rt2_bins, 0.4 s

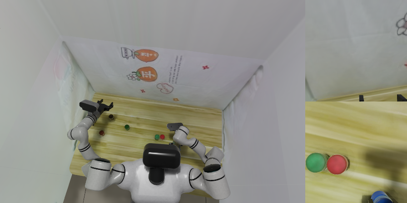R 217 -123 31, -1 0 -100, 15 -99 0, 35. L 425 337 238, 80 -19 -57, -25 -97 -2, 64. Camera -45 16 1280, 43 2 -90, 6 -100 0

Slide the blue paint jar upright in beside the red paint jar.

0 130 147 129 127 128 111 143 128 128 128 128 128 128 0
